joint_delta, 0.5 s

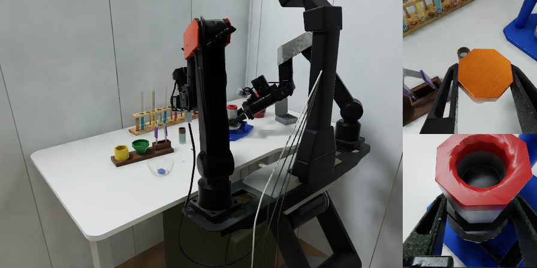R joints 28 125 -31 -63 19 -16, 360 -70 70, 52 67 -52, 79 -61 1, 54. L joints -17 93 -12 -64 -15 7, 317 181 188, 78 -52 -35, -56 -83 0, 42. Camera -496 756 501, 73 -57 -39, -61 -79 0

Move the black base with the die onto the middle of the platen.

R499504503500500506488 L500500500500500500488
